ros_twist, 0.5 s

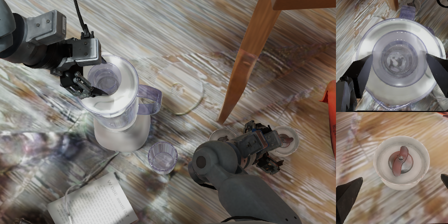R 342 -295 49, 25 -64 -73, -93 -36 0, 101. L 429 116 380, 1 -50 -87, -100 -2 0, 68. Camera 105 5 1218, 28 -2 -96, -6 -100 0

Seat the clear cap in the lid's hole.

right_twist: {linear: {x: 0.021, y: -0.057, z: -0.059}, angular: {x: -0.01, y: -0.01, z: 0.00}}
right_gripper: {position: 0.074}
left_twist: {linear: {x: 0.000, y: 0.001, z: -0.035}, angular: {x: 0.00, y: 0.00, z: 0.00}}
left_gripper: {position: 0.060}
